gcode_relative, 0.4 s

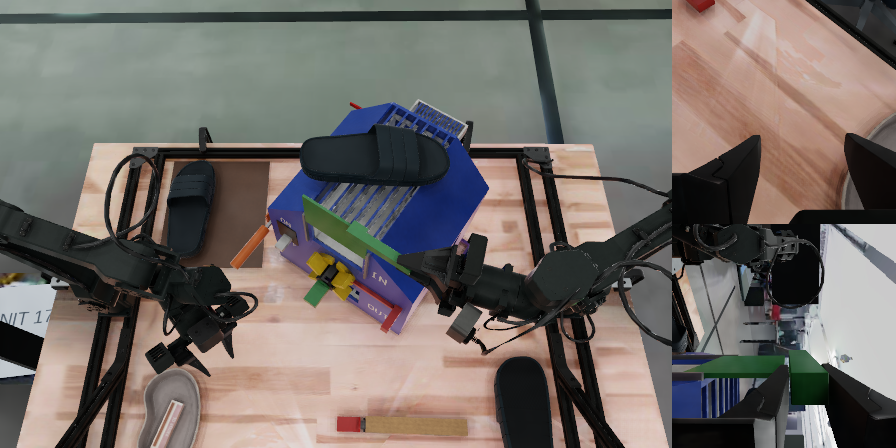R -56 -89 390, 29 96 0, 1 0 100, 16. L -141 213 125, -56 -35 -75, -65 74 14, 44. Camera -299 -2 1020, 43 1 -90, 1 -100 -1

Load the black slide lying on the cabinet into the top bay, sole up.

T1 G91 G1 X0.0 Y0.0 Z0.0 A0.0 B0.0 C0.0 S4.5
T2 G91 G1 X45.0 Y-30.1 Z33.6 A3.1 B7.9 C27.0 S45.4
